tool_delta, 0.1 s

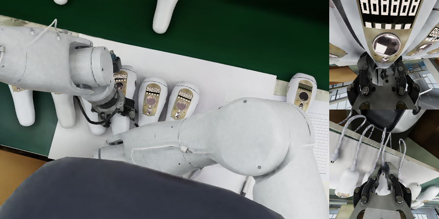R -86 959 19, 0 100 2, -98 0 -19, 9. L -111 926 131, 20 95 -26, 98 -19 6, 54. Camera 974, 0 99 16, 100 0 0

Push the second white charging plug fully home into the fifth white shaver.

R499503488500501502491 L500500500500500500486
